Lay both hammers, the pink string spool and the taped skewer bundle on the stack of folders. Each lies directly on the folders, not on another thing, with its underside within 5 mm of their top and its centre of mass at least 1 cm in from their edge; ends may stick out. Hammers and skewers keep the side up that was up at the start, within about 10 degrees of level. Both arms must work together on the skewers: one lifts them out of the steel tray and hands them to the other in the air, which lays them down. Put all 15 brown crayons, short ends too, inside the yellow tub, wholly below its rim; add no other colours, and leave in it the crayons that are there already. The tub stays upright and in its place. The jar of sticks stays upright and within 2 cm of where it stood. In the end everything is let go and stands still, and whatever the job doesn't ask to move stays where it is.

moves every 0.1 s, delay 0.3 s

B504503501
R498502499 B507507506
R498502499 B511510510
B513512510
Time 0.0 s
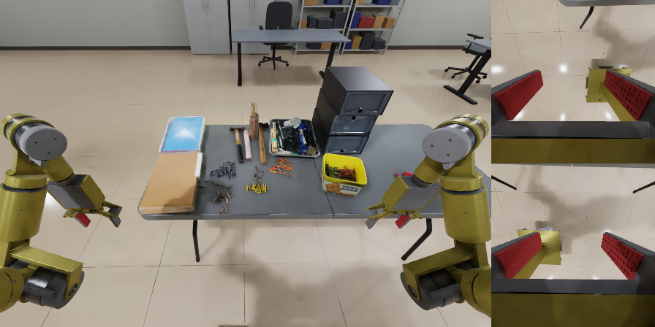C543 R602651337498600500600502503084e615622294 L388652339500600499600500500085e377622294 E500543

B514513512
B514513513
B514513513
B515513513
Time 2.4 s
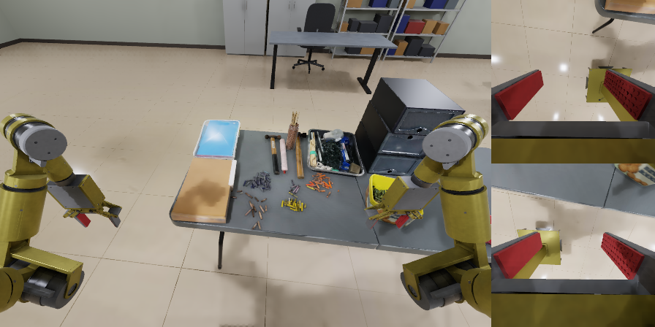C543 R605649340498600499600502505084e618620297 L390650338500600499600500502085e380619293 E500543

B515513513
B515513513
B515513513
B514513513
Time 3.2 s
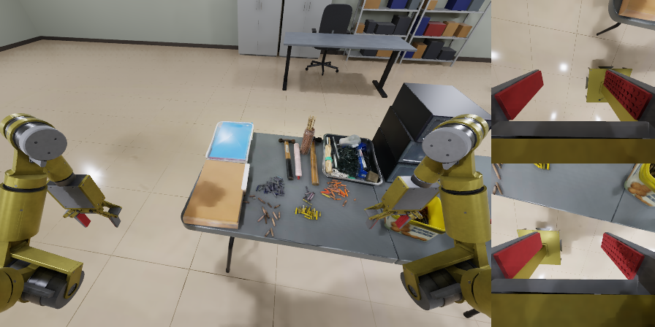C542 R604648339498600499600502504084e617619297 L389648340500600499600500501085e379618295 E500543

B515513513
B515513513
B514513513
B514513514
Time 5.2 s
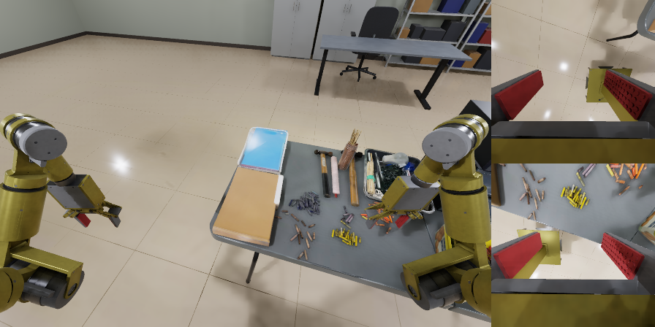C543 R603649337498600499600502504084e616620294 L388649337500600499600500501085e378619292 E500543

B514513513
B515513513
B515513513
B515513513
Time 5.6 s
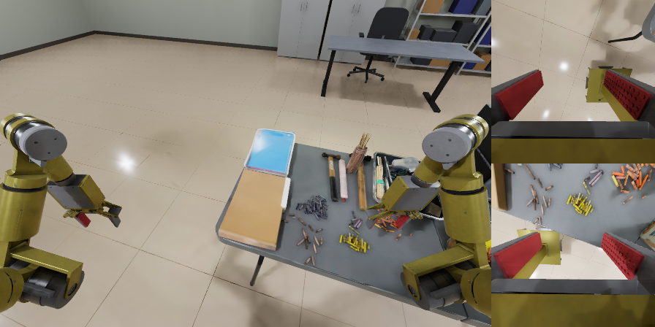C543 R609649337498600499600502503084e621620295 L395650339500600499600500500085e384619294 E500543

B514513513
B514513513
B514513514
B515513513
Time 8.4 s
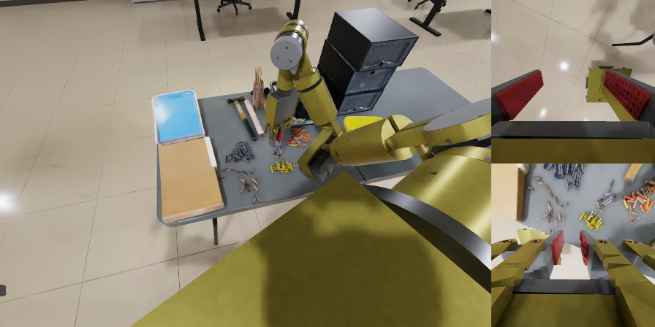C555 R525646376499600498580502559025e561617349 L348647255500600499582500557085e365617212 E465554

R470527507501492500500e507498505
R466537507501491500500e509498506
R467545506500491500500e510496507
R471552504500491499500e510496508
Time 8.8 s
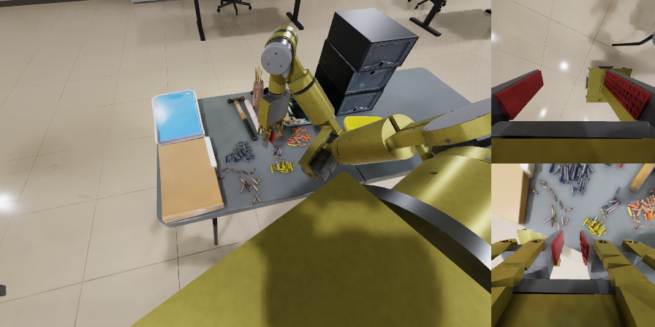C555 R517651379498600499577502564025e562616350 L348647255500600499582500557085e365617212 E465554

R476555503500492499500e509496507
R486557502500493498500e509496506
R493555501500494498500e508497505
R498548502501495498500e507498504
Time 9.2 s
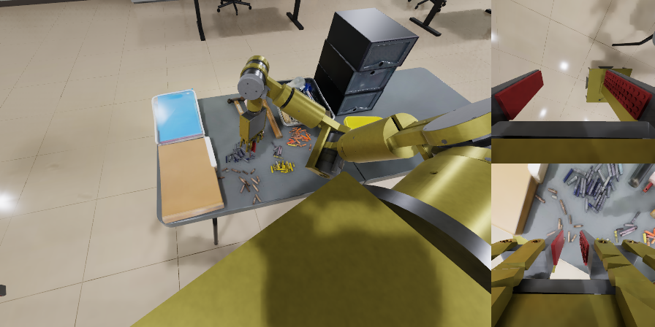C555 R502671382497600500567502574025e566615353 L348647255500600499582500557085e365617212 E465554

R502537502501497499500e506498503
R502521501e505499502
R503508500e501499501
hold
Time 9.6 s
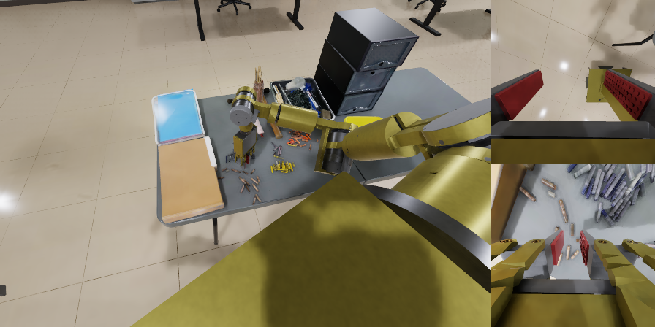C555 R498692383499600501560500580025e568614355 L348647255500600499582500557085e365617212 E465554

hold
hold
hold
R499509499e499502498
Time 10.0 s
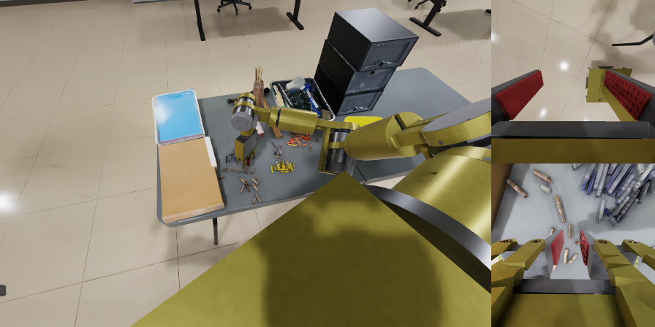C555 R498696383499600501560499580025e569613355 L348647255500600499582500557085e365617212 E465554

R498526498e497506494
R500529497e497507493
R501514497e498504496
R501503499
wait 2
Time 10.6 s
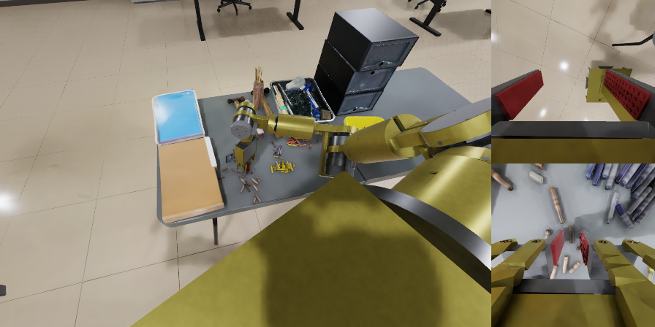C555 R499705382500600501560500580025e569615354 L348647255500600499582500557085e365617212 E465554

hold
R500501500500499500494
R500502500500499500494
R500502500500500500488
R500502500500500500490e502491509
R500501500500500500491e502489511
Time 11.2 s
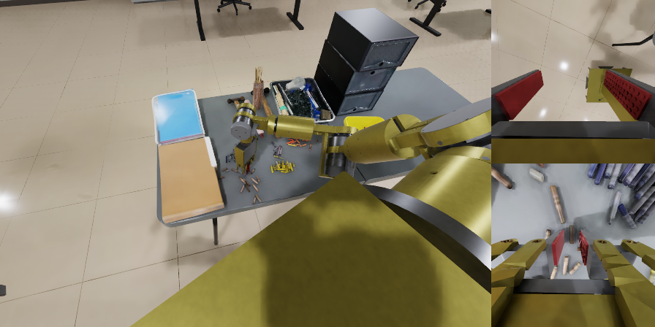C555 R498705382499600501560500580021e569615354 L348647255500600499582500557085e365617212 E465554

R502500501500500499495
R501494500500500499495
R500488500500500500495
R499489500500500500495
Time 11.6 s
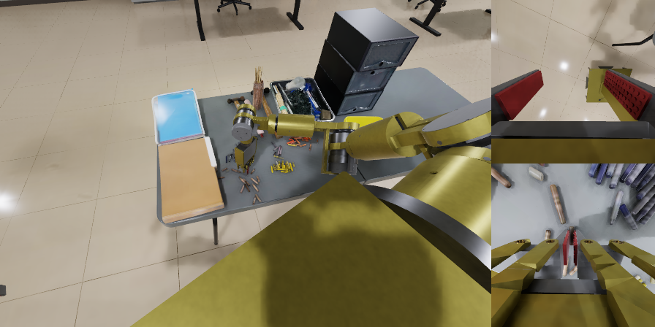C555 R498706382499600501559500580006e570613356 L348647255500600499582500557085e365617212 E465554

R499495500500500500504
Re502495505
Re502495504
hold
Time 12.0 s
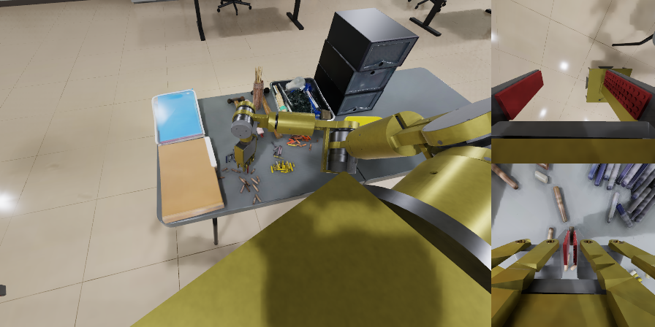C555 R498703382500600501559500580006e569613356 L348647255500600499582500557085e365617212 E465554

hold
hold
R512499509500503499500e506498503
R543496532502514495500e519495506
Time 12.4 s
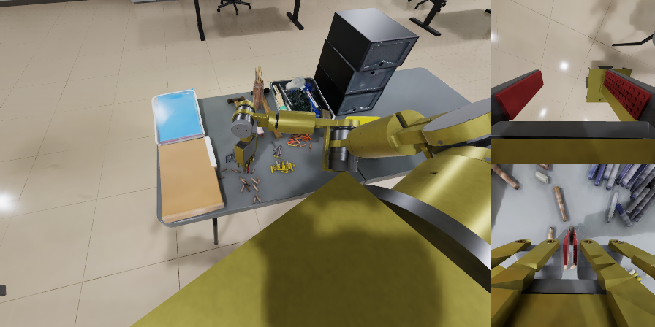C555 R498702382500600500560500580006e570612357 L348647255500600499582500557085e365617212 E465554

R582489556504528490500e534490510
R619477573507539486500e548483512
R646461576509546485500e557476511
R589473543506527491500e536484506
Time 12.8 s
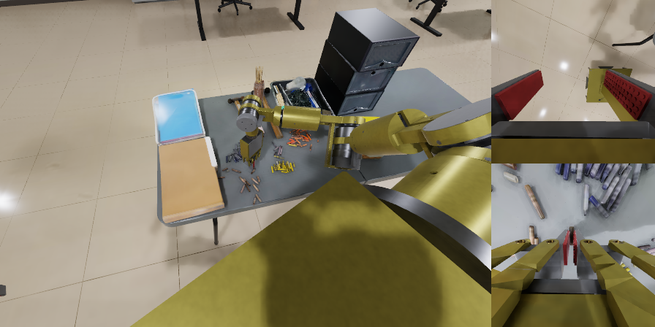C555 R505701387502600501567498575006e573611358 L348647255500600499582500557085e365617212 E465554

R596462536508530491500e537480504
R642434541512547487500e553469503
R591455525508529492500e534478501
R585450515509528493500e532476499
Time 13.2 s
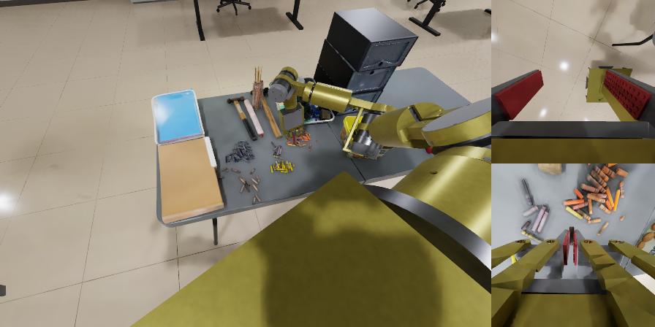C555 R559687415525597504594475522006e594602362 L348647255500600499582500557085e365617212 E465554

R614426510513540490500e542467496
R608421503514539491500e540465494
R579436496512530494500e531471494
R544461495507517496500e518482496
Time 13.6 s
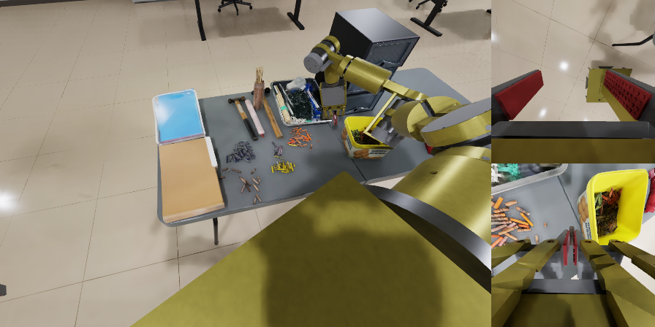C555 R606663425539592500586463465006e611592362 L348647255501600499582500557085e365617212 E465554

R516485498502506498500e506493499
R503498500
hold
hold
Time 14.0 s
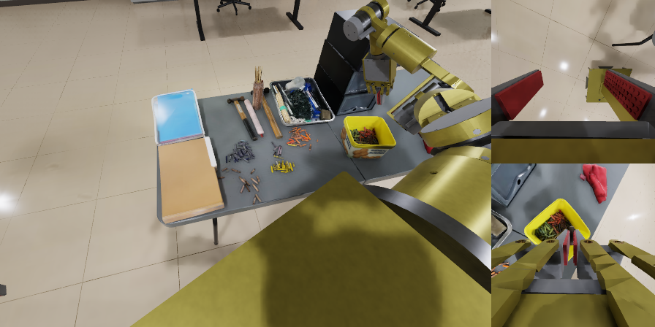C555 R635640424547588496563464431006e622581360 L348647255501600499582500557085e365617212 E465554

hold
R498511502502503503500e499505499
R497539506505510508500e495519495
R498572505506520513500e490534491
R501594495506527515500e487543485
R505602482505528514500e488545480
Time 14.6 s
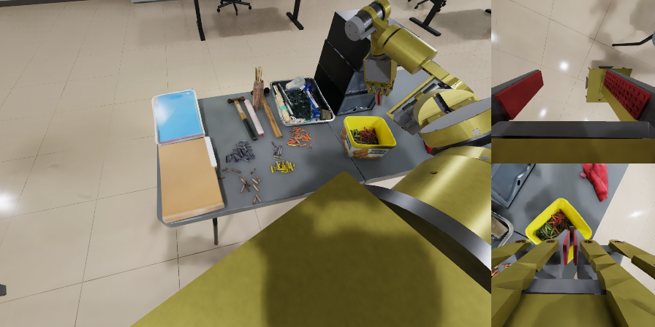C555 R635641424545589497562466429006e622581360 L348647255501600499582500557085e365617212 E465554

R507593472502525511500e490540479
R505561475500517506500e493525486
R501524488500507502500e497510494
R500505497
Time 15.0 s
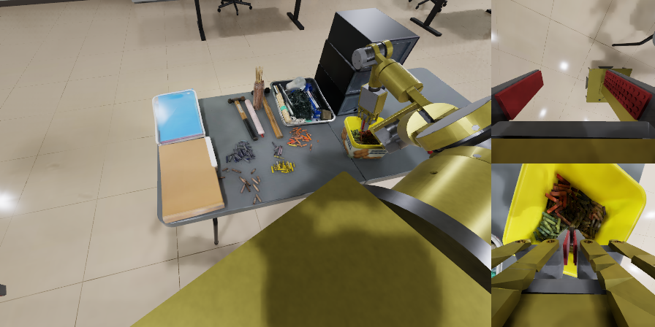C555 R636678424524597494537485408006e617598354 L348647255501600499582500557085e365617212 E465554

hold
hold
hold
R500499500500500500540
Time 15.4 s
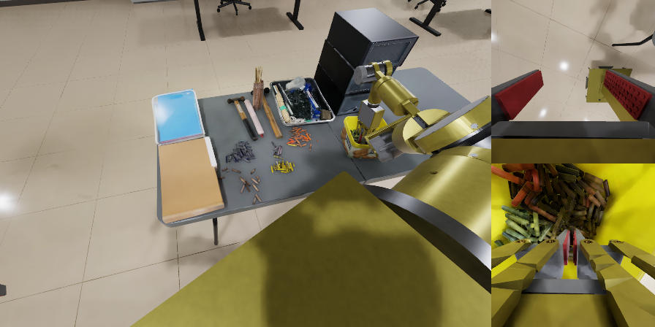C555 R637694417517598490524486404006e616605350 L348647255501600499582500557085e365617212 E465554

R500499500500500500540
R500500500500500500531
R500500500500500500512
hold
hold
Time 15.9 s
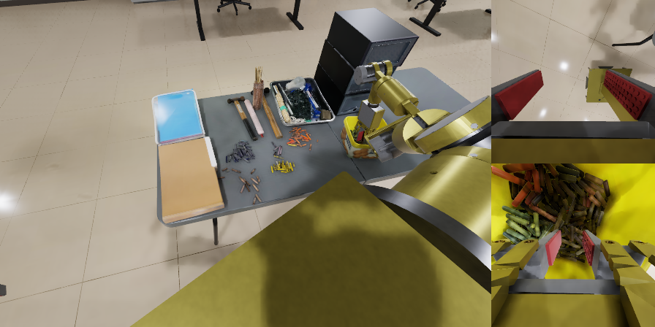C555 R637694417517598491524486404038e616605350 L348647255501600499582500557085e365617212 E465554

hold
R495489506500499498500e498496505
R483462519502498493500e493490513
R470433532505498487500e488484520
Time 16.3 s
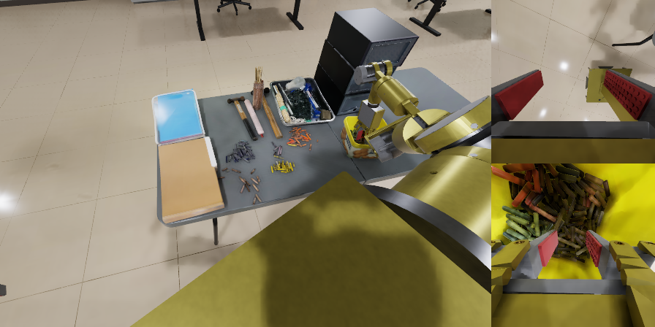C555 R637694417517598491524486404044e616605350 L348647255501600499582500557085e365617212 E465554

R465417535508498484500e485479523
R469419528510499485500e487480520
R479445517508500490500e492487512
R491479507504499496500e497495505
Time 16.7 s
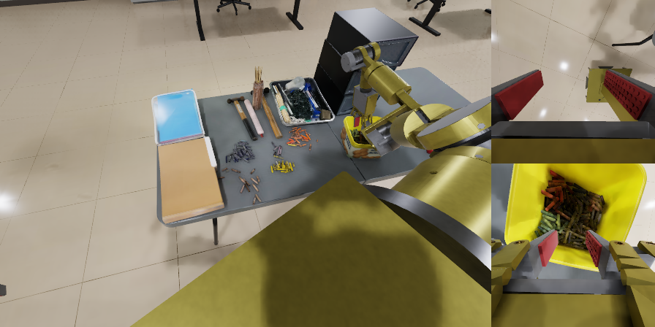C555 R629674425531595495523487404044e612600356 L348647255501600499582500557085e365617212 E465554

R498496502
hold
hold
hold
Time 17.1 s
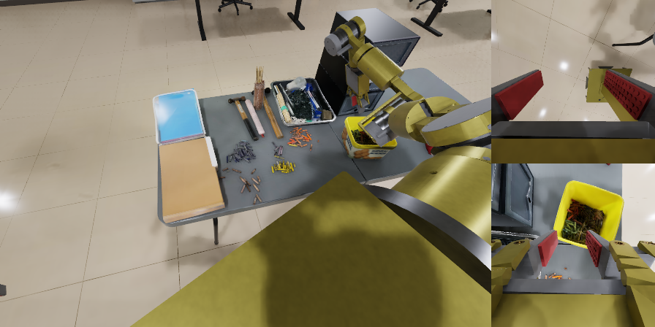C555 R621655432542591504523494403044e609595360 L348647255501600499582500557085e365617212 E465554

R489508498498496500500e496504499
R457529492495483499500e487518496
R414554479490467499500e476535489
R377575453486455501500e466547481
R350584420484448506500e461555470
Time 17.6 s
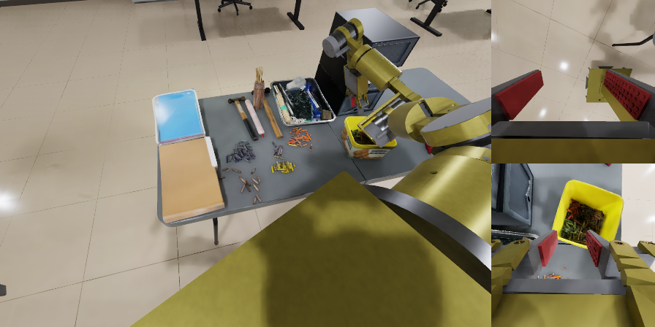C555 R618657431543590505528492404044e607598359 L348647255501600499582500557085e365617212 E465554

R409550443490470505500e476533479
R407540425489470509500e476531475
R369543381484456515500e466541460
R418526417489473510500e478526473
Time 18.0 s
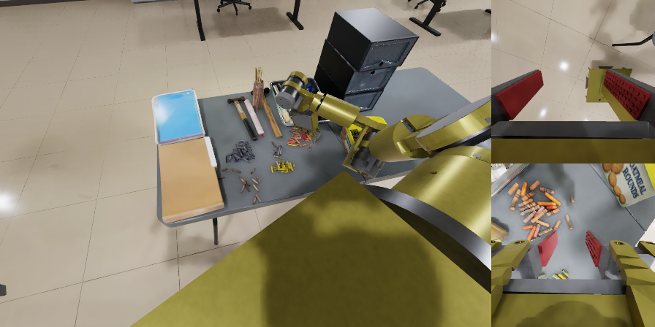C555 R568686411534593513579479442044e594616351 L348647255501600499582500557085e365617212 E465554

R431511419491478512500e482521473
R421505401490474515500e479523467
R443500421491481511500e483517474
R480499470496493504500e493506490
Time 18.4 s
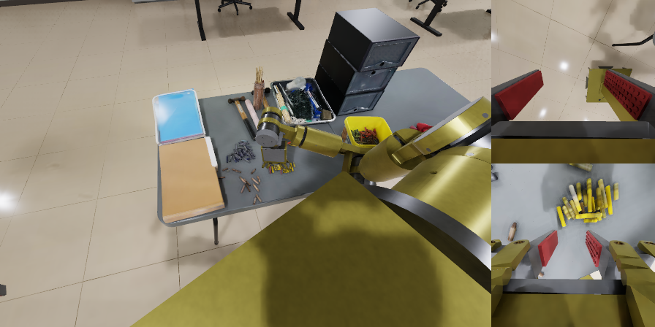C555 R528699375513599508598488486044e584627340 L348647255501600499582500557085e365617212 E465554

R496500494
hold
hold
hold
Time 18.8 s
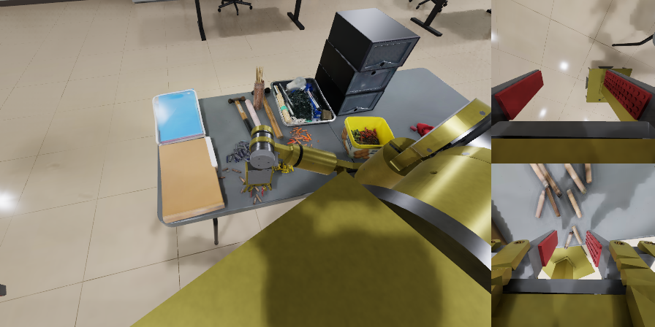C555 R509699351499600500600501508044e579633332 L348647255501600499582500557085e365617212 E465554

R501507500500499500500e503501499
R505522500501496500500e510502497
R507525500500496499500e511502497
R505512499e505501499
R501503500
hold
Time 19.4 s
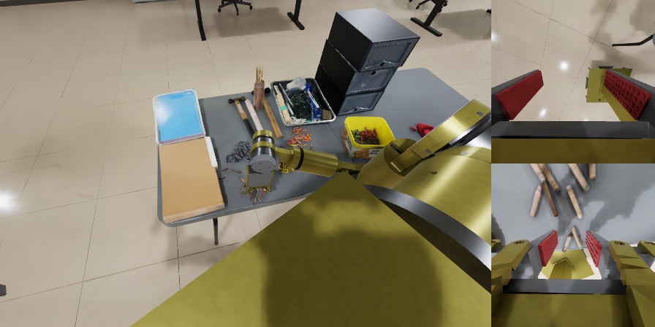C555 R509703351499600501599501511044e581633331 L348647255501600499582500557085e365617212 E465554

hold
hold
hold
R500500500500500500494
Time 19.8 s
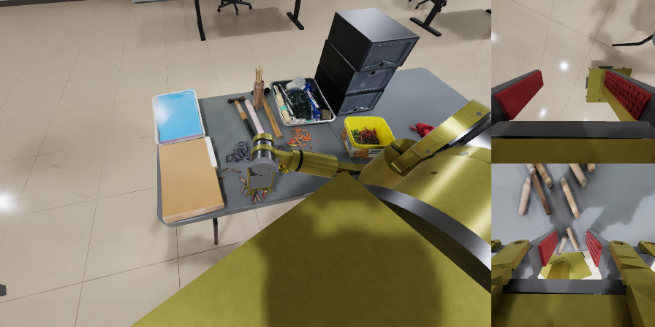C555 R511706351500600500599500513044e582634331 L348647255501600499582500557085e365617212 E465554

R500501500500500500494
R500500500500500500488
R501499498500500500488
R501498499500500500488
R500500500500500500488
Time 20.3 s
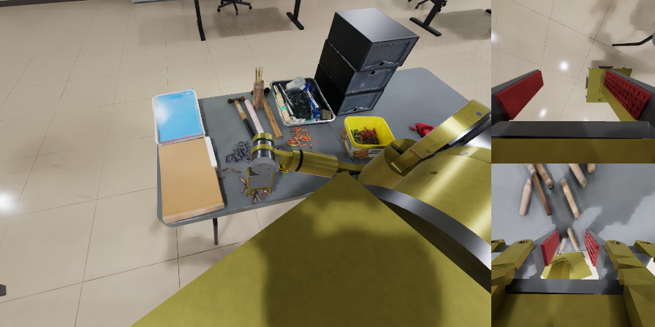C555 R511706351500600500599500513038e582633331 L348647255501600499582500557085e365617212 E465554

R500500500500500500488
R500502499500500500489
R501501499500500500492
R500494500500500500487
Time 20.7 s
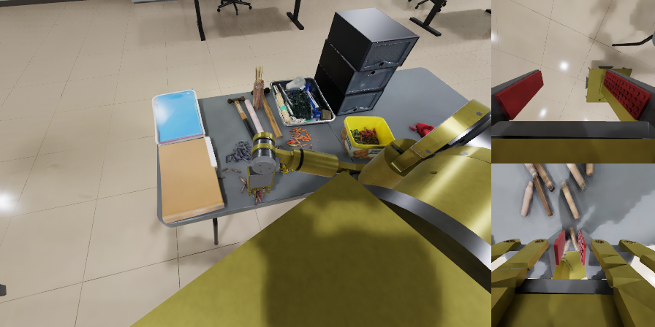C555 R511705351500600501599500513020e582633331 L348647255501600499582500557085e365617212 E465554

R500488500500500500488
R499489500500500500488
R499495501
hold
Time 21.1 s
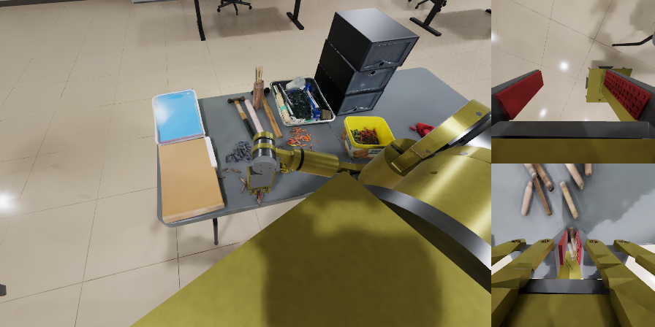C555 R511704351500600501599500513013e582633331 L348647255501600499582500557085e365617212 E465554

hold
hold
R510499517502505498490e502497505
R537495565509519492490e507489518
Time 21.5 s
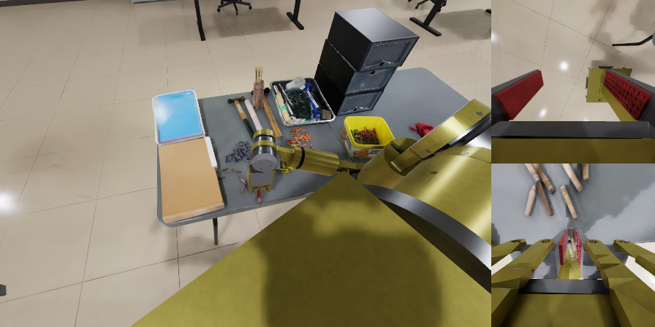C555 R511702351500600501599500513013e582632333 L348647255501600499582500557085e365617212 E465554

R575482618518537486490e512478533
R611458649524552484490e518467543
R570469586514531491490e511478526
R582454579515536493490e513474526
R635421602524559491490e521458536
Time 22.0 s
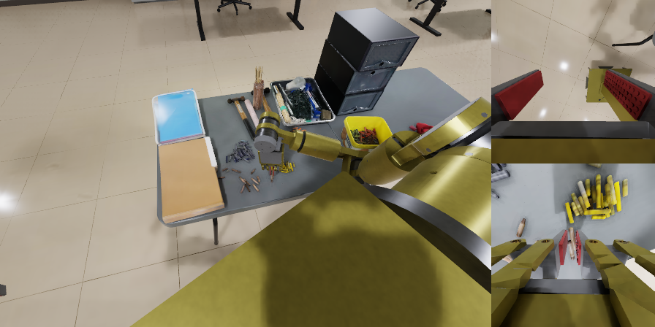C555 R534696385518597515595487471013e585627341 L348647255501600499582500557085e365617212 E465554

R587445561516536495490e515472523
R584444539514536497490e514472519
R611428533518551498490e519463522
R598435518516545500490e520465517
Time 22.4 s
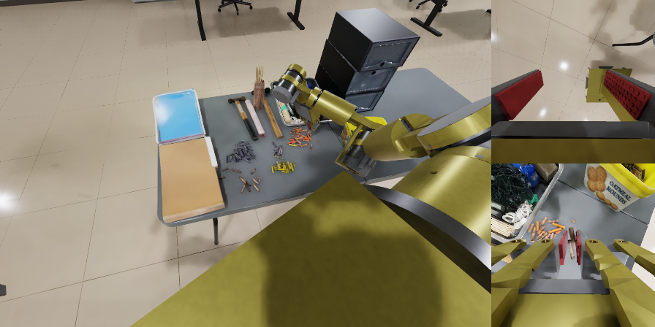C555 R578673423542588520555493417012e592613354 L348647255501600499582500557085e365617212 E465554

R559461505510527501490e513478509
R521486501504510501490e505493503
R504497500
hold
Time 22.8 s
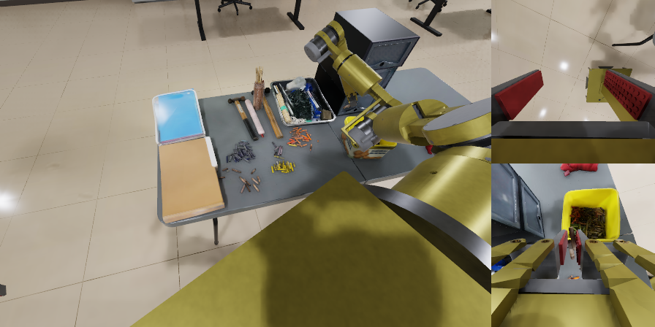C555 R616648434553584510497513401012e599601361 L348647255501600499582500557085e365617212 E465554

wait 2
R505511500500502502490e502501499
R519538499500510509490e506506494
R533567494501519516490e510510489
R540585484502525519490e514513485
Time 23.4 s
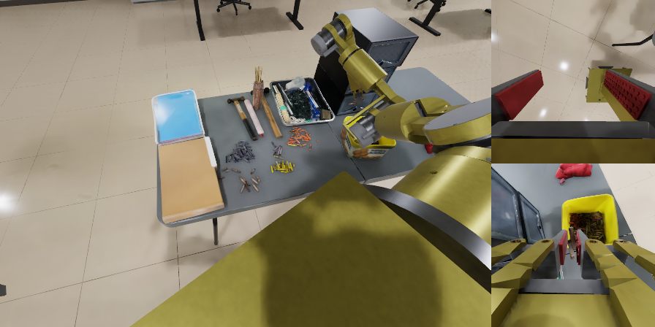C555 R619646434553584509492515401012e600599362 L348647255501600499582500557085e365617212 E465554

R539589477503528520490e514513484
R530576475503525517490e512511486
R517547482502517511490e507507491
R507518492501507504490e503503496
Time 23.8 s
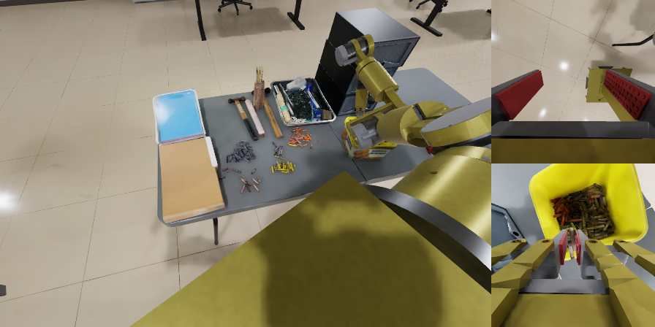C555 R633676431531595499460513409012e604603357 L348647255501600499582500557085e365617212 E465554

R502503498
hold
hold
hold
